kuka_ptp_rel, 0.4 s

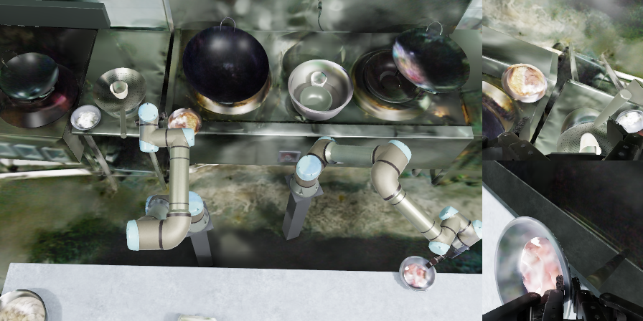R joints -56 -42 66 -102 -122 25, -601 -705 48, -14 54 -83, 20 -81 -55, 11. L joints 73 -127 112 -103 -82 -16, 367 367 420, 47 0 -88, -2 100 -1, 88. Camera -858 336 2160, 45 -15 -88, -32 -95 0

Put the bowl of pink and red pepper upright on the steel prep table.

R: PTP_REL {A1 -7.14, A2 2.19, A3 -1.11, A4 -2.27, A5 -2.30, A6 -4.54}
R: GRIP(0.0)
